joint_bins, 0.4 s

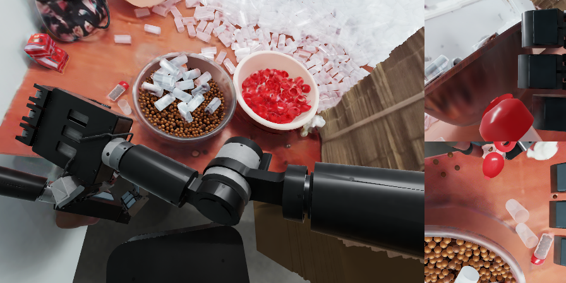R joints -18 99 -49 -39 141 -25 -47, 517 107 167, 15 -31 -94, -94 -34 -4, 61, tips -112 -58 136, -120 -126 137, -97 -147 136, -74 -166 128. L joints -132 -87 -162 19 -165 85 -123, 526 99 37, 89 -46 5, -46 -88 5, 22, tips -110 68 129, -102 104 125, -71 113 124, -48 131 116. Camera 381 -46 585, 30 -17 -94, -14 -98 13

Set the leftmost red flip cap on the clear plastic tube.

128 128 129 128 127 129 127 136 128 128 128 128 128 128 128 128 128 128 128 128 126 129 122 124 134 124 127 69 129 129 128 127 130 131 122 136 132 123 136 132
